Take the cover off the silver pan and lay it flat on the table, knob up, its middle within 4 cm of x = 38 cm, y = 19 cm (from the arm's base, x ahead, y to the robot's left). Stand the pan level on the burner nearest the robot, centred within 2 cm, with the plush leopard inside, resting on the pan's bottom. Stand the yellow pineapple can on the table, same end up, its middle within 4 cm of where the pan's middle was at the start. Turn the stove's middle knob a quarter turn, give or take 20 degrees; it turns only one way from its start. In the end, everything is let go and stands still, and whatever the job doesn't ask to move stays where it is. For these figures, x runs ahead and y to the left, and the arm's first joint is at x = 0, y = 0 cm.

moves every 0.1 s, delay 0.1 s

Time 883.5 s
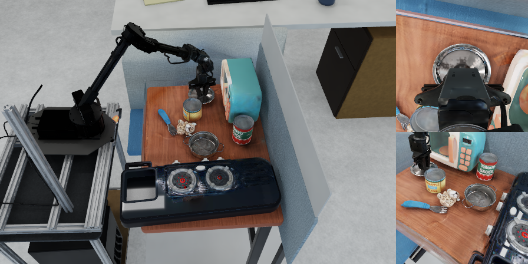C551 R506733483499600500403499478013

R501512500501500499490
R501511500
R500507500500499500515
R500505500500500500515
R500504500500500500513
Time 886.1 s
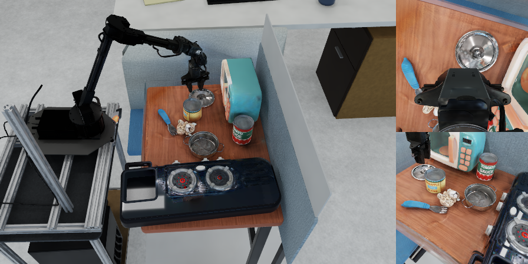C551 R498719474498600499406497467027

R481499466498494501500
R485499464498493502500
R490499461498492502500
R494499464499493501500
R506500465499493502500
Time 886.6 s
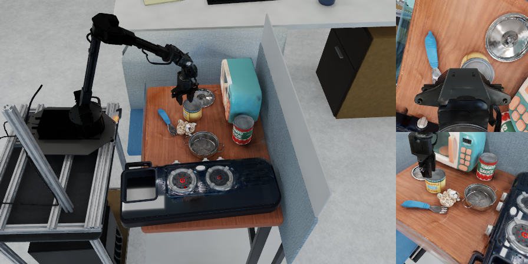C551 R490721459494600496412493453027

R517501464498492503500
R519503466497493504500
R523504470498494504500
R528504473499493504500
R529504475498494503500
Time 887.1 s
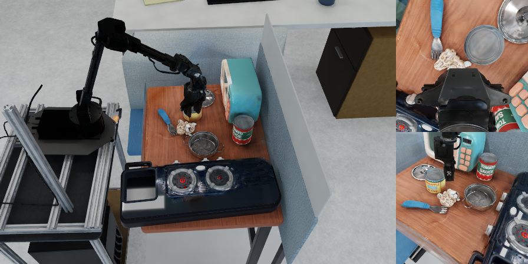C551 R501721446493600493422490438027

R525505476498495503500
R521505479499495504500
R517505482499496504500
R513504485499497503500
R509503487499498503500
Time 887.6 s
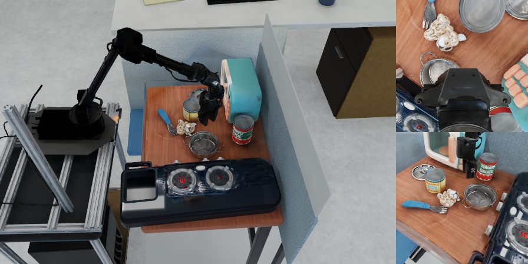C551 R512723439491599491429487430027

R506504490499498502500
R505505491499498501500
R504505492500498501500
R505505492500498500500
R505504492
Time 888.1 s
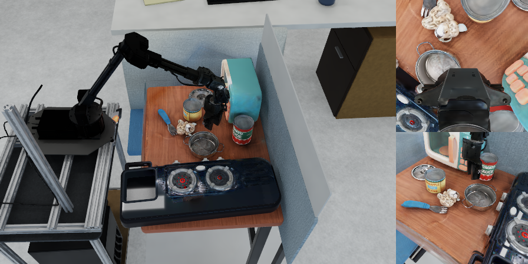C551 R514725437490599490433486427027

R504505493499499500500
R503503493
R501502495
R500500496
R500499496
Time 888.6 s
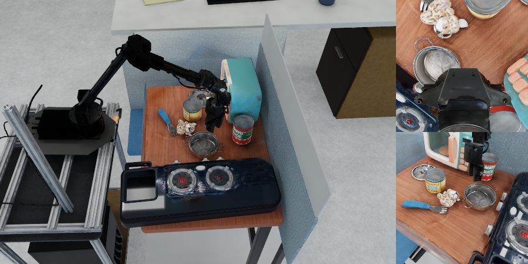C551 R515726436490599489434485427027

R500499496
R500499496
R500500496
R500500498
hold
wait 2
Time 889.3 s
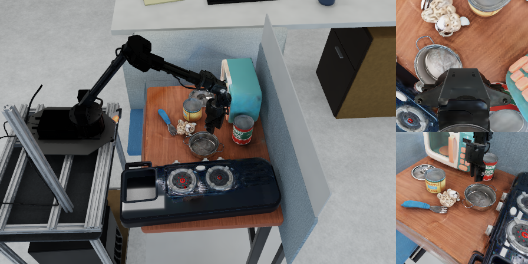C551 R515726435490599489434485427027

R496512498500500502500
R491524496500501503500
R493526496
R496522497500500500500
R499512499500500499472
R498506499500501501472
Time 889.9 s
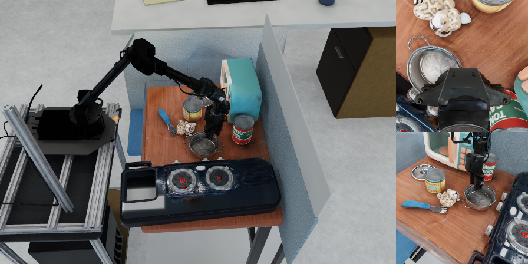C551 R514734434490599489434485427015

R499502500500501500485
R499502500500501500492
R499502500500500500492
R499502500500500500492
R503483502501500499492
R506464503502500497492
R504457502502500497492
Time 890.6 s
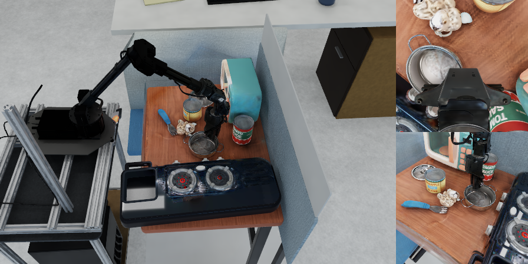C551 R514732434488599489434484426009

R500458500501500500492
R501473501501500499493
R501489501501500499494
R500496502501500500494
R501497502
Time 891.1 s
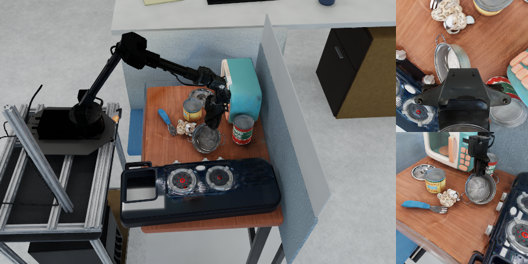C551 R515720433491599489434485427006

R500498502
R500498502
R500498501
hold
hold
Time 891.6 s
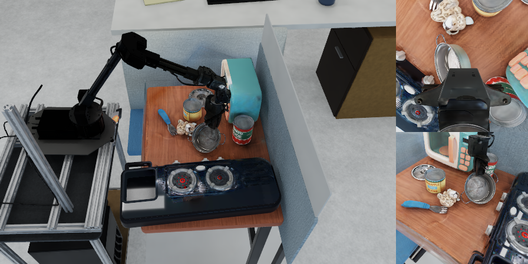C551 R515720433490599490434486427006

hold
R503509508500499501495
R505518514
R503516511499499502495
R501519509
R501524508500500501495
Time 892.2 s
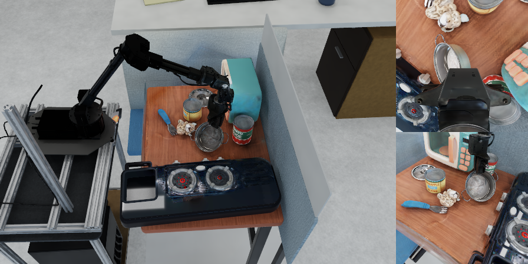C551 R517721435491599489434486427006

R500521507
R496523502
R494525498499500502494
R493526497499500503494
R491526496499501504494
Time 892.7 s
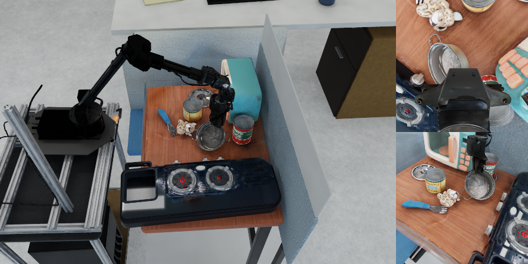C551 R519723437494599489434488426007

R491525495499501504494
R490526495499501505494
R490527494499501505493
R492525495499501503493
R493520495
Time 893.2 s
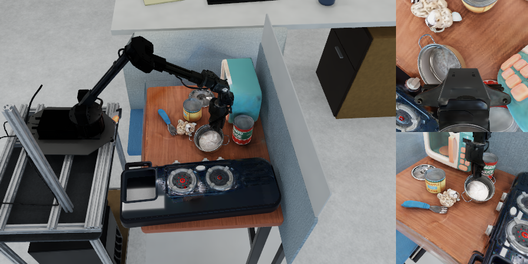C551 R519727437494599489435488425008

R493518495499502503525
R493516496499502504524
R494513496499501503518
R499504497
R500501498
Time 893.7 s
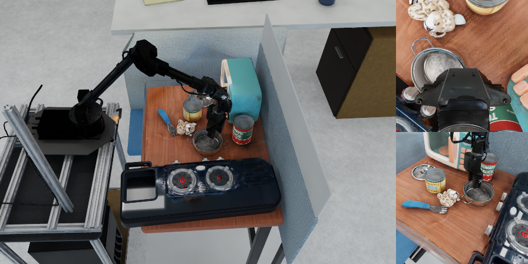C551 R516734436488599489435484426030

hold
hold
hold
hold
hold
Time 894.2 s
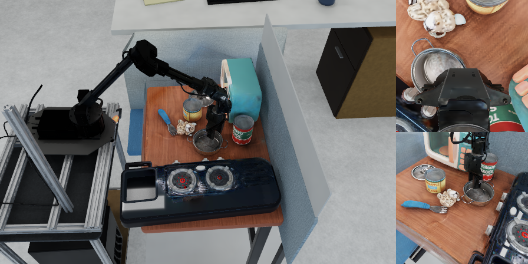C551 R516734436489599489434484426030

hold
R504504504
R508506508501499499500
R505506507501498499469
R502503505500498500469
R501501503500499500482
R500501503500499500492
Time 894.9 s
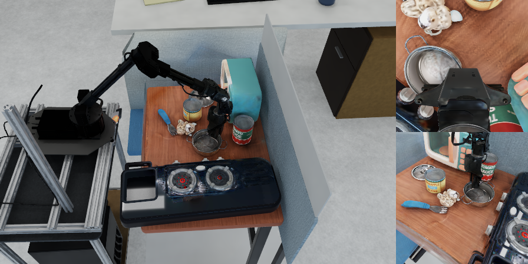C551 R517736436490599489434485427009

R500501503500499500492
R500501503500499501492
R499490500501500501492
R497480498
R498472497501500499492
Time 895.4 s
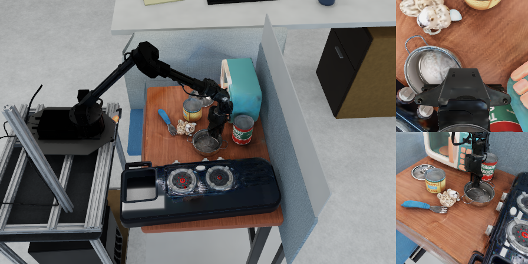C551 R517735436489599489434484427009

R499466497
R500467498
R501472498
R500483498
R500491498
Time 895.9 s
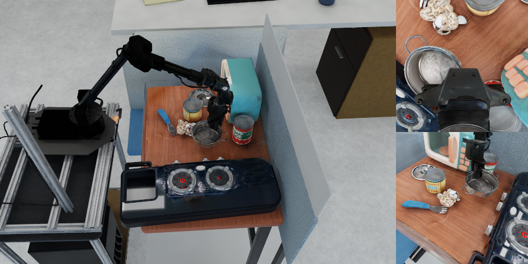C551 R517724436490599489434485426009

R500494498
R499495498
R499495498
R500495498
R500497499
R500498499
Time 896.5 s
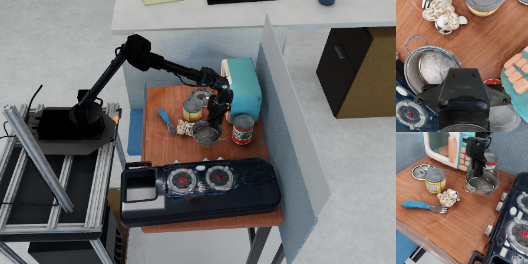C551 R517723435490599489434485426009

hold
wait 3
R495498486500503500492
R489497472500506500492
R491496474500506499492
R491496471499506499492
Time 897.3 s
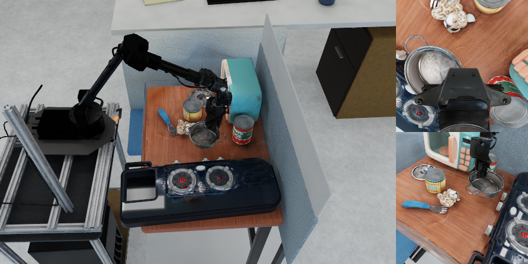C551 R513721428488599490430484430009

R490496468499505499492
R488495465499506499492
R492496471499505499492
R491497471499505499492
R489498467499506499492
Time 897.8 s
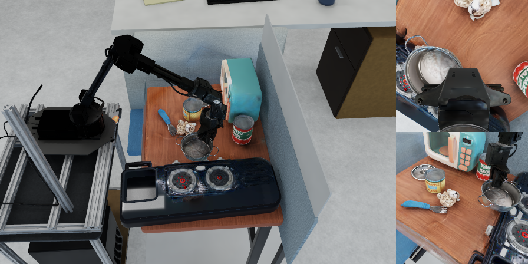C551 R509719416487599491425485435009

R487497462499507499492
R492498472499505499492
R491498473499505500492
R489500471499504500492
R489500471499504500492
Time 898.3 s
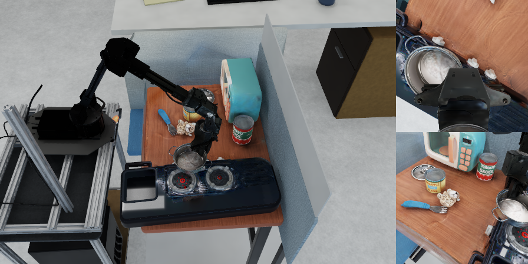C551 R504718403487599493420485441009

R489504472500505501492
R490507479500504501492
R492508484
R493509488500501501492
R495509490
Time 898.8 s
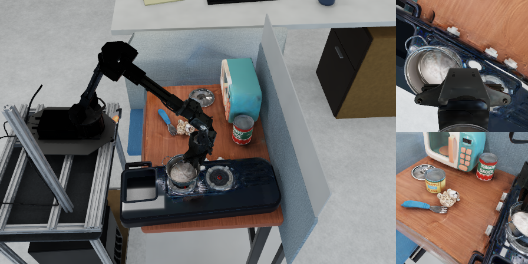C551 R500718394486599493417485446009

R497510494
R498511497
R499512500499500500492
R499513500
R499511500
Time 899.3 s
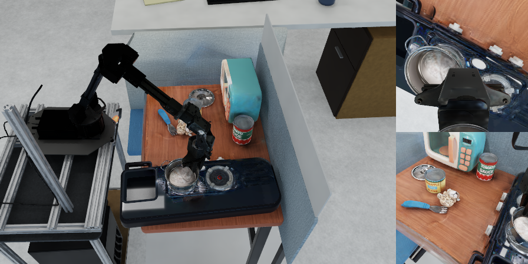C551 R500721393487599493417486446009

R499508500499500501520
R499506500499500501520
R500505500499500500515
R500505500
R499505500
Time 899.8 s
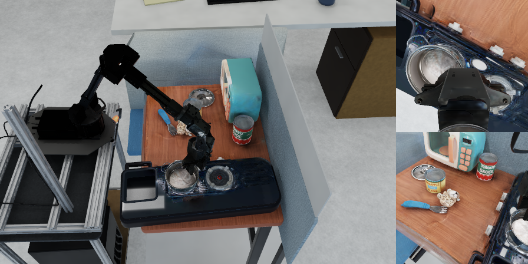C551 R500722392487599492417485446027

R499504501
R500503501
hold
hold
hold
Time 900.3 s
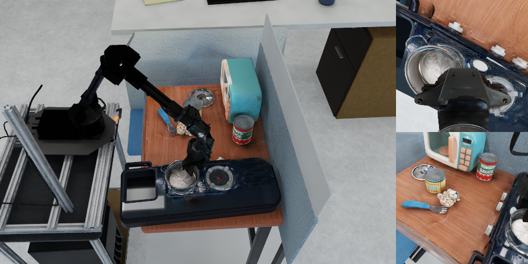C551 R499723392487599492417485446027

hold
R505487503500499498500
R510474507500498497500
R509472509
R508475511500500499500
R509489520497506500512
R510502527494511501512
R513508533494511500508
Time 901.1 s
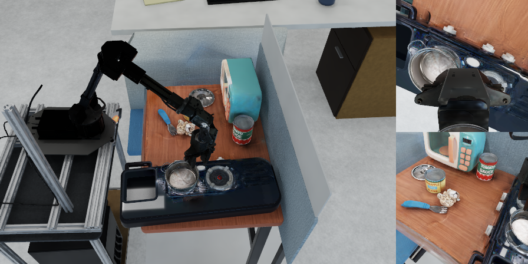C551 R503716398487599489411484457038

R514510533494511499500
R508507521497506500500
R505509518498505500500
R505511516496509499500
R504512515496508500500
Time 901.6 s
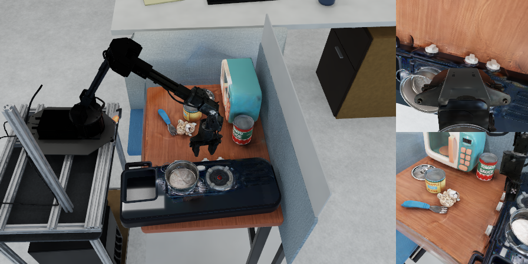C551 R506720407485598484405481477039

R504508512498503500500
R503507507499501500500
R502508503499502499500
R501508503
R500508503499501500500
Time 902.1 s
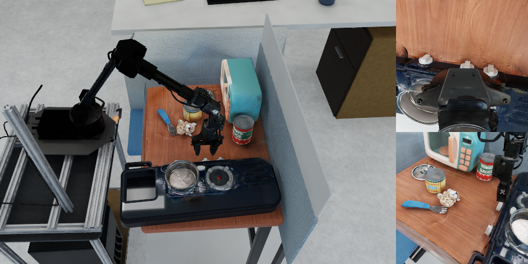C551 R508724410485597483403482482039

R500507503499502500500
R499508503499502500500
R500508503499502500500
R500505503
R499502502
